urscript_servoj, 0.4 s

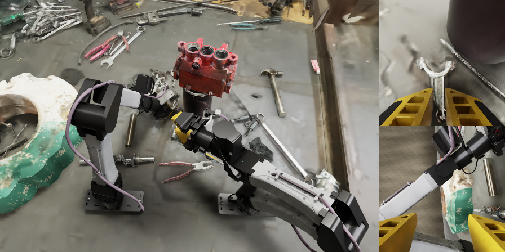R joints 48 42 18 15 -8 90, 190 14 231, 55 82 -15, -10 -11 -99, 57. L joints -11 112 56 -2 29 37, 397 71 19, 36 -56 -75, -84 -55 1, 11. Camera -183 -32 854, 51 1 -86, 3 -100 0
servoj([0.8305, 0.7378, 0.3157, 0.2692, -0.1472, 1.5686]) # right
rq_move(99) # right
servoj([-0.1989, 1.9598, 0.9778, -0.0415, 0.5063, 0.6438]) # left
rq_move(225) # left

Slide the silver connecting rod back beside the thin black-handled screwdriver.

rq_move(97) # right
servoj([-0.1978, 1.9818, 1.0080, -0.0543, 0.5028, 0.6442]) # left
rq_move(162) # left
